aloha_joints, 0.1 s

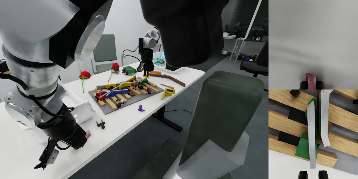R joints -75 -55 98 -92 -64 48 -122, 303 -219 71, 0 0 -100, 97 23 0, 17. L joints 10 57 -16 -78 87 38 5, 107 432 19, 9 -25 -96, 94 35 0, 9. Camera -295 509 447, 62 -62 -48, -70 -71 0
[0.168, 0.988, -0.274, -1.370, 1.510, 0.669, 0.091, 0.10, -1.304, -0.961, 1.709, -1.605, -1.108, 0.830, -2.134, 0.18]

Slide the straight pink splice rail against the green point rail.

[0.182, 1.000, -0.268, -1.394, 1.507, 0.669, 0.075, 0.00, -1.304, -0.961, 1.709, -1.605, -1.108, 0.830, -2.134, 0.18]
